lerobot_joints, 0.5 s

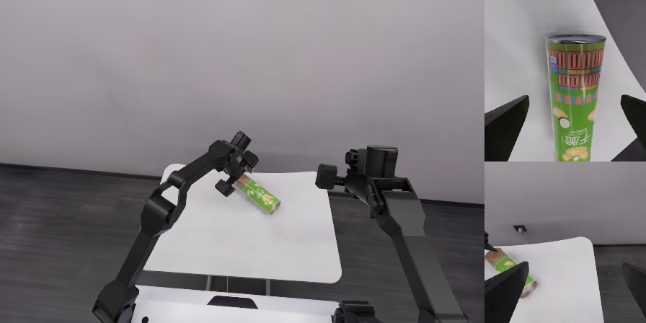R joints 2 67 66 -39 -1 6, 349 -291 331, 77 5 -63, -2 -99 -10, 86. L joints -31 144 126 -54 8 -81, 468 -5 93, 19 -28 -94, 72 -61 33, 86. Camera -69 -21 890, 62 2 -78, 5 -100 1
{"right_j1.pos": 2.2, "right_j2.pos": 67.4, "right_j3.pos": 66.5, "right_j4.pos": -38.5, "right_j5.pos": -1.0, "right_j6.pos": 6.5, "right_grip.pos": 100, "left_j1.pos": -31.1, "left_j2.pos": 144.2, "left_j3.pos": 126.3, "left_j4.pos": -53.6, "left_j5.pos": 8.2, "left_j6.pos": -81.3, "left_grip.pos": 100}

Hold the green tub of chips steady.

{"right_j1.pos": 3.7, "right_j2.pos": 65.0, "right_j3.pos": 59.3, "right_j4.pos": -30.6, "right_j5.pos": -2.5, "right_j6.pos": 13.2, "right_grip.pos": 100, "left_j1.pos": -32.2, "left_j2.pos": 148.2, "left_j3.pos": 128.4, "left_j4.pos": -51.4, "left_j5.pos": 6.0, "left_j6.pos": -82.3, "left_grip.pos": 94}
